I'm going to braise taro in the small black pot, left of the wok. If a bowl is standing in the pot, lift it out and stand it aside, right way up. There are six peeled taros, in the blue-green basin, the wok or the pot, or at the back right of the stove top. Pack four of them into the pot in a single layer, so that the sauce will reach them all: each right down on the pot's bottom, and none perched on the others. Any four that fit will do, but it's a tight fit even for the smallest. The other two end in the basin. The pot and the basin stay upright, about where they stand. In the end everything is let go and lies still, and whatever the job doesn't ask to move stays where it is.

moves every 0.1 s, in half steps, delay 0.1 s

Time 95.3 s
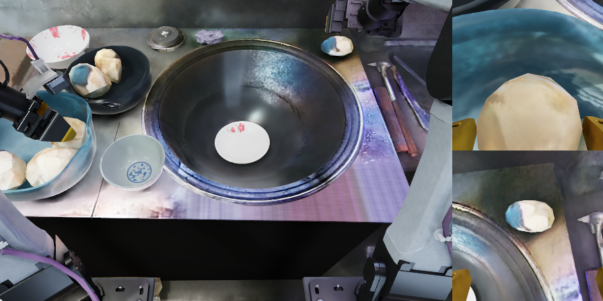C555 R578601408509575565599500486093 L417621352552584513568469433075

L500500497499500498460
L500500497499500498460
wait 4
L491476505507498505490
L481452511515498508490
L476426518516490513490
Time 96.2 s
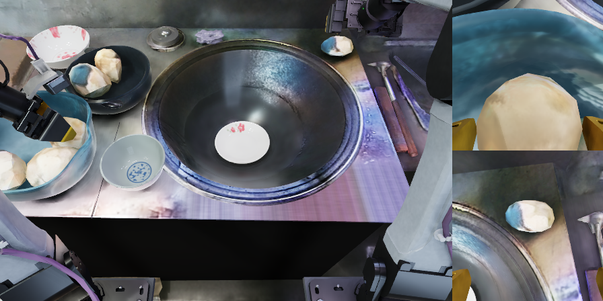C555 R578601408509575565599500486093 L417621352552584513568469433075

L471398521518482516490
L478372518507462512490
L487354513495444507490
L499354508484432500490
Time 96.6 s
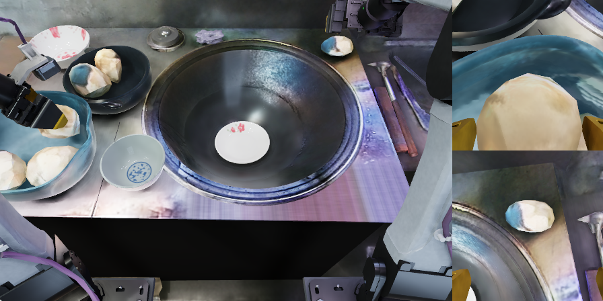C555 R578601408509575565599500486093 L413612356545587520575475439075

L508364501476426494490
L518376500474424490490
L527382504473424489490
L534390513474422488490
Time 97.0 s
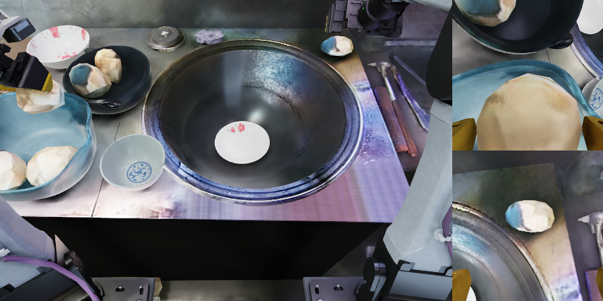C555 R578601408509575565599500486093 L412596360538589525591469471075

L538398521475420489490
L545420535474420488490
L550438547473420486490
L555468566472418485490
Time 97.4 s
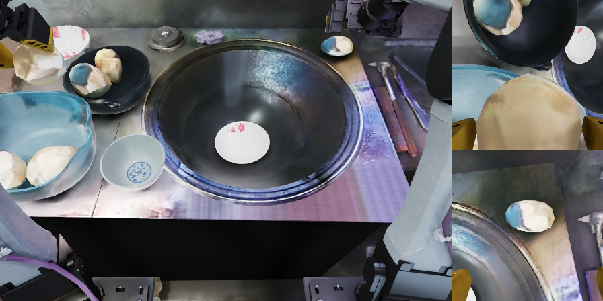C555 R578601408509575565599500486093 L418582365532591527593465507075

L557492575472416485490
L555508576474414485490
L550514576479414487490
L540520573485412489490
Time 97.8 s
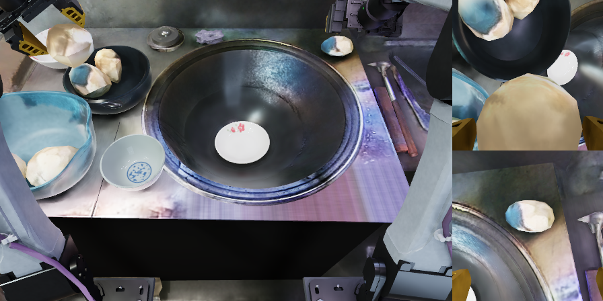C555 R578601408509575565599500486093 L428583377530593523581463545075

L533526577490412491490
L527536579495412491490
L525546583498412491490
L520552577502420493490
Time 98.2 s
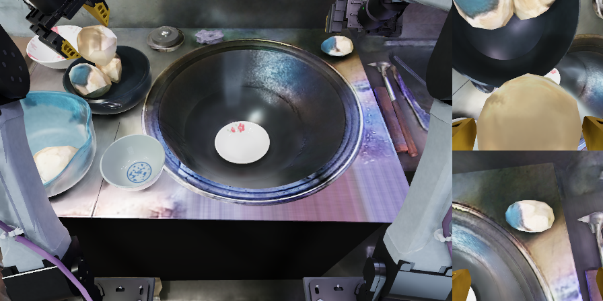C555 R578601408509575565599500486093 L436590384526594521555467577075

L515550571505428493490
L507536562507442496490
L500520557512454498490
L497504547514470501490
